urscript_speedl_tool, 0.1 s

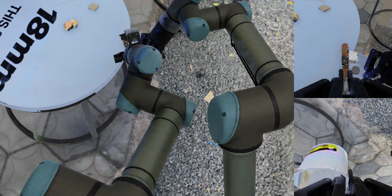R -18 1214 647, -53 76 -38, 54 -4 -84, 7. L -62 1127 631, -21 81 54, 95 4 31, 10. Camera 1655, 0 93 38, 100 0 0

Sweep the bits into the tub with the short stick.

speedl(in_tool([0.000, 0.000, 0.000, 0.00, 0.00, 0.00]), a=5) # right
rq_move(255) # right
speedl(in_tool([-0.007, 0.035, 0.000, 0.00, 0.00, 0.00]), a=5) # left
rq_move(255) # left
